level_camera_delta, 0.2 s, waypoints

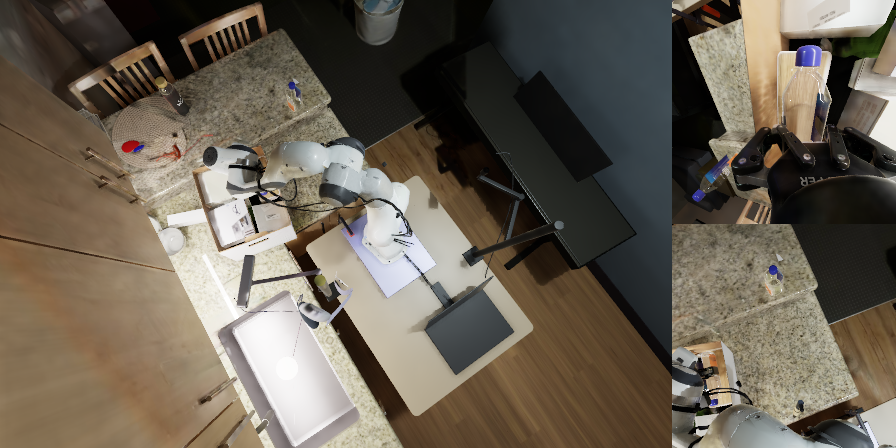R -348 1410 557, 24 95 20, -87 30 -39, 55. Camera 1631, 0 97 23, 100 0 0

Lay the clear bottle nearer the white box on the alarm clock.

R504516499502502502460
